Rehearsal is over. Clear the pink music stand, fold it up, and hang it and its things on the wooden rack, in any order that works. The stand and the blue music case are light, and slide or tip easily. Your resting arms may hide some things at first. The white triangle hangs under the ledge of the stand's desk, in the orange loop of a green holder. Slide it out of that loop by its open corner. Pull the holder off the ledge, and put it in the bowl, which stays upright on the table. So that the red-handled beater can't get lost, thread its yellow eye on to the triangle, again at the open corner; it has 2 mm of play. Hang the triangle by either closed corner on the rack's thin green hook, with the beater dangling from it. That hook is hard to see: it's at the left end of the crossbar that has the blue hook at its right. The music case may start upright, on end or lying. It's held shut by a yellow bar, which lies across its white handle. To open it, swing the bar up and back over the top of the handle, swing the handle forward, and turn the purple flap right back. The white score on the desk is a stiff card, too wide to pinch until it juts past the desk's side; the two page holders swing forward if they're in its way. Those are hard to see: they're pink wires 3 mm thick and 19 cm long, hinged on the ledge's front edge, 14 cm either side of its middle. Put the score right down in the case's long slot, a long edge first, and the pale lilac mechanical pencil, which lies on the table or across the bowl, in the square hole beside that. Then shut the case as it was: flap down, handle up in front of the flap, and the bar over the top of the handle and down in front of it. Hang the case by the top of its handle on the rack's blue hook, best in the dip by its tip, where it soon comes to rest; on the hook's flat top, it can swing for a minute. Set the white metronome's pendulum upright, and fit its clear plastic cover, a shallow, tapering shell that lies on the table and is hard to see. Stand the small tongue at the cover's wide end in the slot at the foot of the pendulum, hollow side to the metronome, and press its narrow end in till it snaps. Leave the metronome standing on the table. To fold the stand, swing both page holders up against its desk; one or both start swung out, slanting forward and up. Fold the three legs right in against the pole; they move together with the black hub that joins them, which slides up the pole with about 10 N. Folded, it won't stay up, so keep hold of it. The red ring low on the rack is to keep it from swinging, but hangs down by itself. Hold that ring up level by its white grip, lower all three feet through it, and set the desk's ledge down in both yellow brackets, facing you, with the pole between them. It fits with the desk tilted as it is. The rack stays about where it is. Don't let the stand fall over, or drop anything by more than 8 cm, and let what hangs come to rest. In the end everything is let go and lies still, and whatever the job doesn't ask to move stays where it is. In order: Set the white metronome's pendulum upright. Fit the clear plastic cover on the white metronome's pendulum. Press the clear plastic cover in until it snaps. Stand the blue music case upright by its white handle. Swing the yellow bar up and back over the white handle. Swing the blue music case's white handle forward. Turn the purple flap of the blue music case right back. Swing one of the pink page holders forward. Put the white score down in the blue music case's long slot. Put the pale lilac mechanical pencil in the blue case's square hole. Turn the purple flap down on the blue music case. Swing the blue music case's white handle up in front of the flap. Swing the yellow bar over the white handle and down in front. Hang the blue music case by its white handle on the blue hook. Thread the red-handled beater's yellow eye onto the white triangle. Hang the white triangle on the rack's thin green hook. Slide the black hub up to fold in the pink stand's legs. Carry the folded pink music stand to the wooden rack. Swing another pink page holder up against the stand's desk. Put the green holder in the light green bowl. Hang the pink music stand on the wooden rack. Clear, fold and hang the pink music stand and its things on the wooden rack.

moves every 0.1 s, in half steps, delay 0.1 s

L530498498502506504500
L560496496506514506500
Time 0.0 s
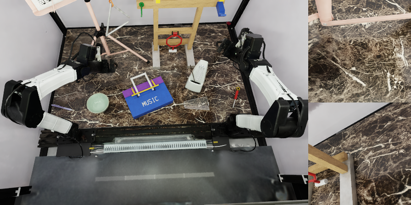C567 R587669398483553583586549487096 L436691387528576558596474489095

L587494494506520509500
L570488502508516505500
L568474513513512506500
L570470514517512506500
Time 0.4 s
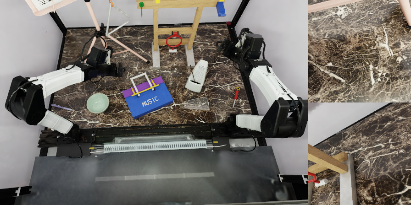C567 R587669398483553583586549487096 L447694383531578554595477479095

L584468514521514509500
L572472511518512505500
L571470512518510505500
L572466518521508504500
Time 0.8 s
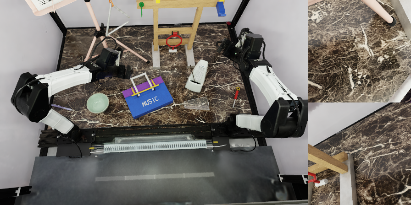C567 R587669398483553583586549487096 L458693382532578554594482470095

L586462518526510505500
L572466513522510502500
L573466509525510502500
L575462513527508503500
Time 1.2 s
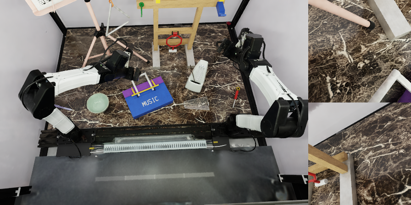C567 R587669398483553583586549487096 L469692380533576556592488463095

L588458514529508502500
L575460513526508500500
L576462508527506498500
L574460510529504500500
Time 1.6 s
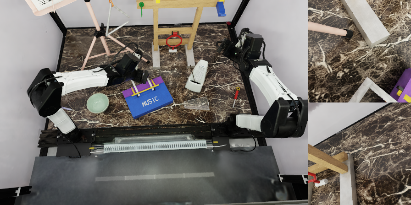C567 R587669398483553583586549487096 L480691378535572560590493456095

L589456510532504499500
L576458508527504498500
L574458503528502497500
L573456504529500495500
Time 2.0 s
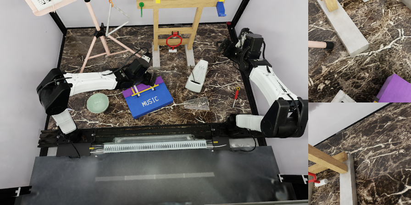C567 R587669398483553583586549487096 L491690376536568564588499452095

L588452504533500493500
L571458505528500494500
L575456498529500492500
L575452498530496491500
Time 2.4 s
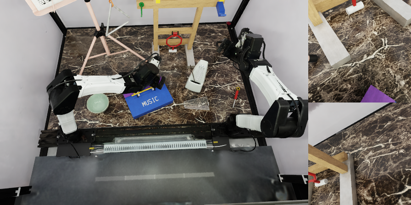C567 R587669398483553583586549487096 L502689373538561569586504449095

L588448497535496487500
L568454501528494487500
L569456492528496487500
L571450493527492484500
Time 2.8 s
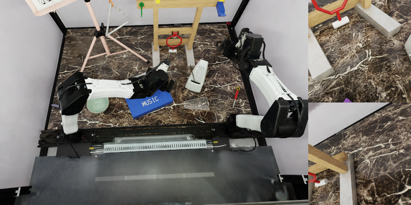C567 R587669398483553583586549487096 L513688369540553575585508449095

L585442490532492480500
L564450496525492483500
L566454483525494480500
L567452481524492477500
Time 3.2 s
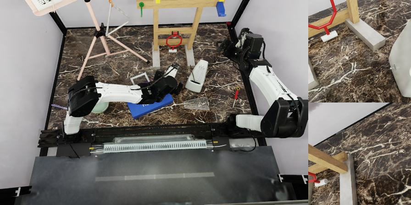C567 R587669398483553583586549487096 L523686366542544579586509449095

L574444481525490473500
L560452489522490476500
L551456483520492477500
L542454487517492478500
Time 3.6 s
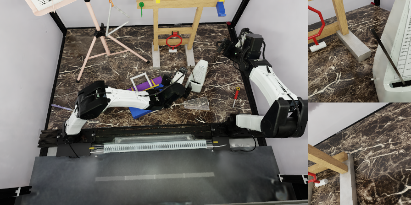C567 R587669398483553583586549487096 L533684361544534583587507451095

L540452490515492476500
L535454494512492477500
L530460493510492480500
L526464493511494483500
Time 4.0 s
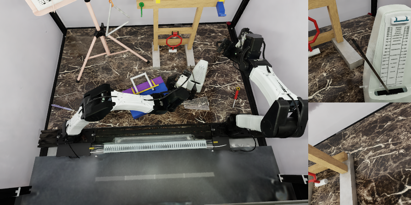C567 R587669398483553583586549487096 L538682359545527585588503453095

L522468495510494485500
L520470494509494487500
L521470497509494487500
L522468495507496485500
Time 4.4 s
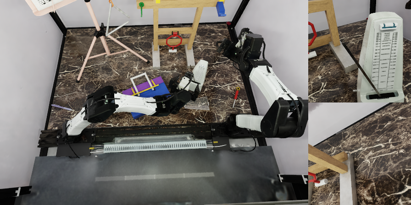C567 R587669398483553583586549487096 L541681357545523586589500454095

L516470498508496488500
L510472499507496490500
L508474503505496492500
L507476504504496493500
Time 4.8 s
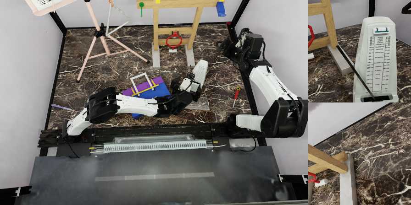C567 R587669398483553583586549487096 L542680356545521587589499454095

L507476504504498493500
L505478503504498493500
L503482502503498495500
L503488502
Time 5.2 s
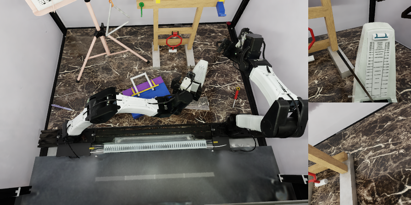C567 R587669398483553583586549487096 L543678357545519587589498455095

L503492499
hold
hold
L501504498
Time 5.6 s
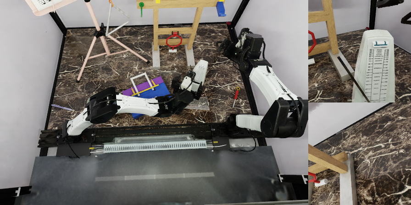C567 R587669398483553583586549487096 L543677357545517588589497455095

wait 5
L512510518
L523516534
L532524549
L532530557
L521526559498500506500
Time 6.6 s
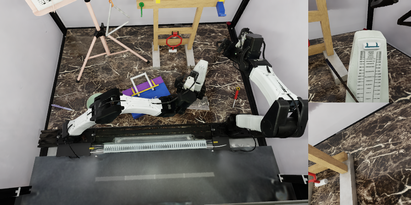C567 R587669398483553583586549487096 L548678359545516588589495455095

L516518553498500506500
L514510545498502506500
L517506537500504504500
L510506528500504504500
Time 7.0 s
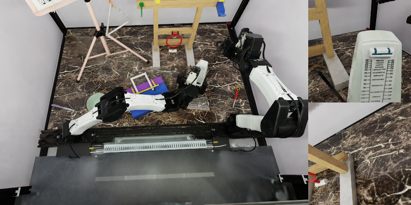C567 R587669398483553583586549487096 L551681366544516589590496456095

L503510521498504506500
L499510516498502506500
L506506509
L511504505
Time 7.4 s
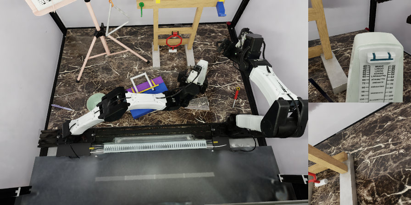C567 R587669398483553583586549487096 L552681368544517588590497456095

L515504503
L517508499
L518508495
L512508496
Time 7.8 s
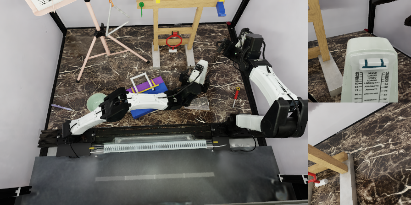C567 R587669398483553583586549487096 L554681368544516588590496456095

L504508498497498505495
L500506496497494505495
L499504494498492503494
L497506493498490503494
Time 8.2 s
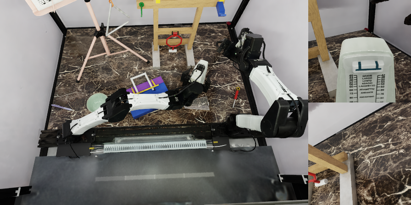C567 R587669398483553583586549487096 L556681368543517589590498457090

L494510494498492503494
L494510498497492501494
L494508501497494501494
L494504501498496499494
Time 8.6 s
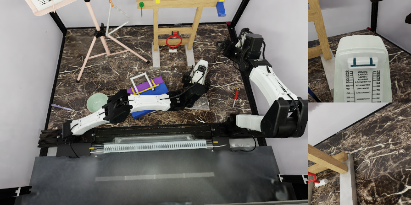C567 R587669398483553583586549487096 L556681367540518590591500459082

L497504501498498499494
L497502501498498499494
L498502499498500499494
L498502499498500499494
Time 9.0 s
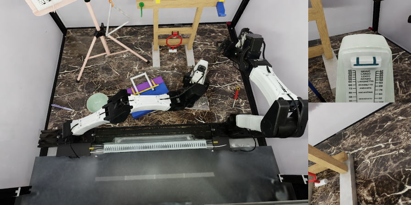C567 R587669398483553583586549487096 L555681368539518590592499461074

L498502499500500500494
L500500500500500500494
L500500500499500502494
L500502500499500502494
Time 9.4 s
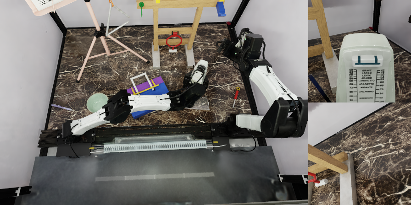C567 R587669398483553583586549487096 L555682368539518590592498461066

L500500500499500502494
L500498500500500500494
L500496500501500498494
L500496500501500498494
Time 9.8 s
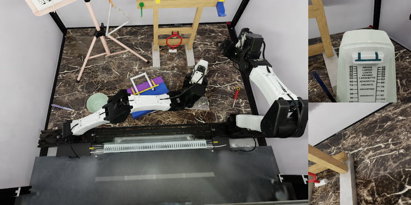C567 R587669398483553583586549487096 L555682368539519590592499461057

L500494500501500498494
L500496500501500498494
L500496500501500498494
L500496500501500498494
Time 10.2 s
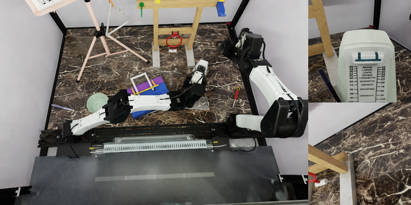C567 R587669398483553583586549487096 L555682368539519590592499461049

L500496500501500498494
L500496500500500500494
L500498500500500500494
L500498500500500500494
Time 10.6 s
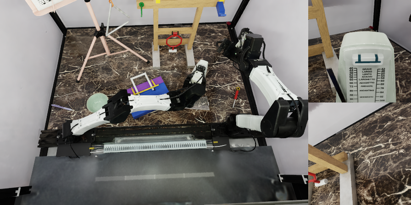C567 R587669398483553583586549487096 L555682368539518590592498461041

L500498500500500500494
L500500500500500500494
L500500500500500500494
L500498500500500500494
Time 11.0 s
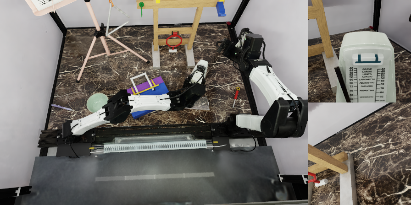C567 R587669398483553583586549487096 L555682368539518590592498461032

L500500500500500500494
L500498500500500500494
L500500500500500500494
L500500500500500500494
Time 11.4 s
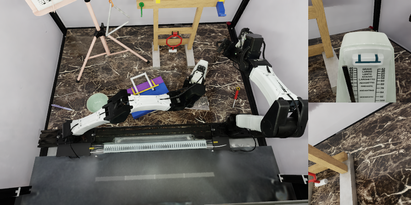C567 R587669398483553583586549487096 L555682368539518590592498461024

L500500500500500500494
L500500500500500500494
L500500500500500500494
L500500500500500500494
